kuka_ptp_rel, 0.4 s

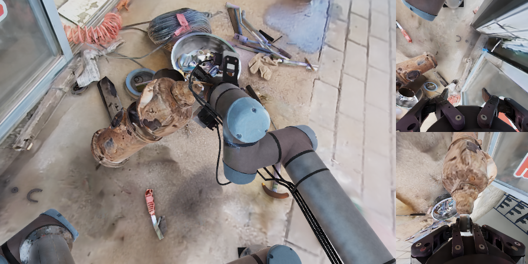R joints 106 -107 117 -156 -96 48, 488 -135 422, 81 12 -57, 28 78 56, 28. L joints -46 -53 -111 -86 71 43, 371 436 414, 47 0 -88, 3 100 1, 88. Camera 3 4 999, 46 -17 -87, -4 -98 17

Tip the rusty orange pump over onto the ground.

R: PTP_REL {A1 -17.11, A2 -0.90, A3 8.62, A4 -4.44, A5 19.27, A6 -2.70}
R: GRIP(0.1)
